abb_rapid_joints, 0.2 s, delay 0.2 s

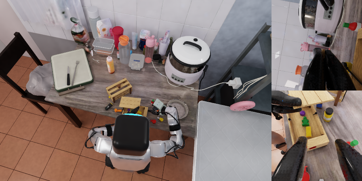R joints -26 -48 5 -11 15 47 63, 312 -122 131, 40 71 -58, 88 -48 1, 41. L joints -31 30 -73 -4 38 27 28, 306 -28 123, 78 -63 7, -3 -15 -99, 3. Camera -176 -20 1191, 51 1 -86, 6 -100 2
T_ROB_R: MoveAbsJ [-26.1,-48.2,4.9,-10.8,14.9,47.3,63.4], vmax, fine, tool0;
T_ROB_R: g_MoveTo 40.9;
T_ROB_L: MoveAbsJ [-30.6,30.4,-72.7,-3.8,38.1,27.4,28.2], vmax, fine, tool0;
T_ROB_L: g_MoveTo 3.0;

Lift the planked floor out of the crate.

T_ROB_R: g_MoveTo 42.4;
T_ROB_L: MoveAbsJ [-33.3,36.8,-69.8,-4.4,35.1,22.2,27.2], vmax, fine, tool0;
T_ROB_L: g_MoveTo 0.0;
